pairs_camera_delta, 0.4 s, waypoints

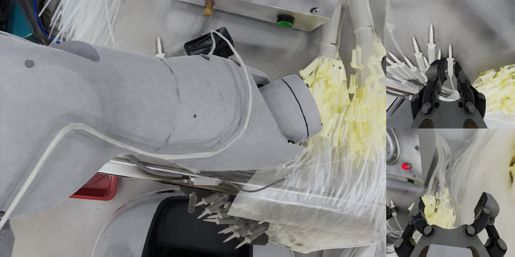R 333 -102 622, 0 -78 62, 100 -2 -2, 121. L 69 -50 753, -8 -16 98, 91 -41 1, 18. Camera 763, 0 -3 -100

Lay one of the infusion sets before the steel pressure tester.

L: rotation rx=-0.1 ry=+0.0 rz=+0.0 grip=-13
